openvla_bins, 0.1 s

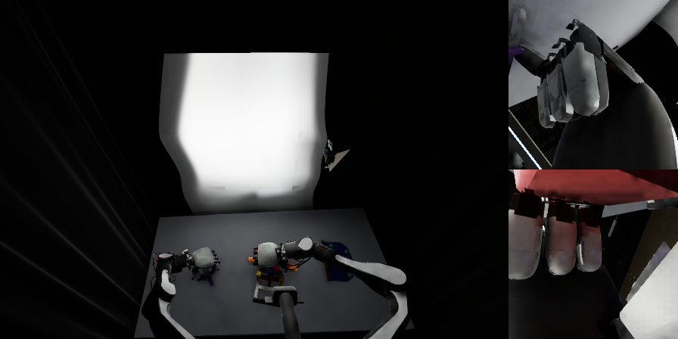R 72 425 1060, -1 87 50, 98 10 -15, 71, tips 26 124 76, 31 27 84, 25 75 10, 40 75 -2, 55 74 -17. L -221 508 1167, 38 92 7, 86 -37 35, 23, tips 35 -99 69, 35 -48 71, 16 -73 11, 31 -72 -3, 44 -72 -18. Camera 1193, -2 -71 -71

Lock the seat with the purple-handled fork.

128 129 128 127 128 128 71 128 128 128 128 128 128 128 128 128 128 128 128 128 128 128 128 128 129 129 129 128 61 128 128 128 128 128 128 128 128 128 128 128 128 128 128 128
